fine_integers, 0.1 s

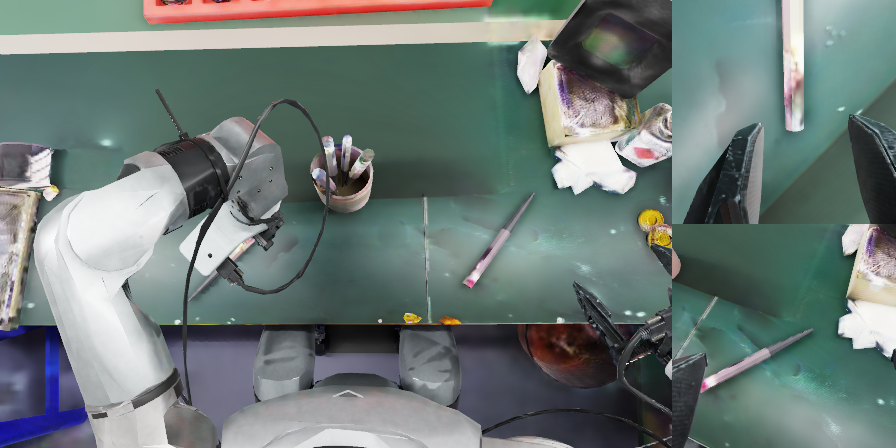R 164 -276 192, 74 32 -59, 40 -92 0, 82. L 229 130 56, -12 22 -97, 72 69 7, 36. Camera 156 -9 701, 12 4 -99, -1 -100 -4
16363,-27582,19161,-25874,-5337,-13183,8220,22868,12985,5648,-11433,-26970,-2349,3572

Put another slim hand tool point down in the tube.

16358,-27581,19170,-25875,-5345,-13184,8220,22863,12906,5600,-11405,-27001,-2337,3614
